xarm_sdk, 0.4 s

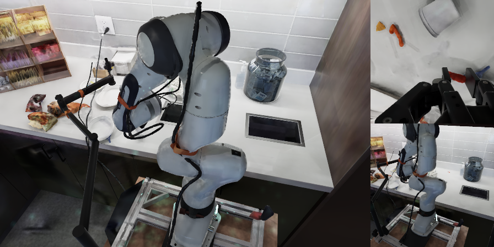R 273 420 99, 18 37 -91, -98 17 -12, 27. Camera -397 -75 877, 68 21 -71, 29 -96 0
arm.set_servo_cartesian([272.9, 419.8, 99.2, -172.4, 22.8, -96.8])
arm.set_gripper_position(260)

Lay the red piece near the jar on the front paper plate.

arm.set_servo_cartesian([252.7, 485.6, 88.2, -173.1, 30.6, -91.9])
arm.set_gripper_position(5)
